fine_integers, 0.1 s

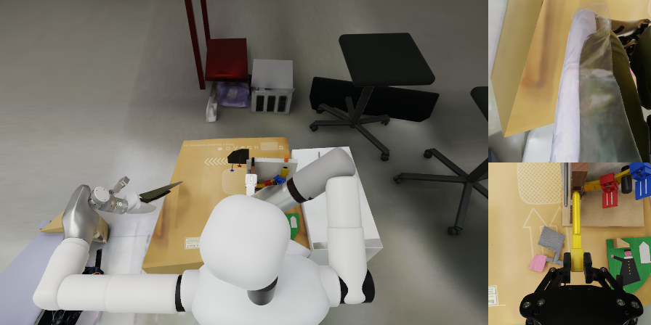R 377 -2 173, 62 -6 -78, -8 -100 2, 16. L 384 417 113, 19 -48 -86, 19 -84 51, 70. Camera -160 33 1250, 56 -1 -83, -4 -100 -1
37673,-234,17261,29255,-1096,10184,1553,38371,41741,11306,25917,3258,1837,7040

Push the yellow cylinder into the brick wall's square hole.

38420,-347,17421,29234,-1126,10246,0,38376,41760,11297,25911,3275,1837,7040
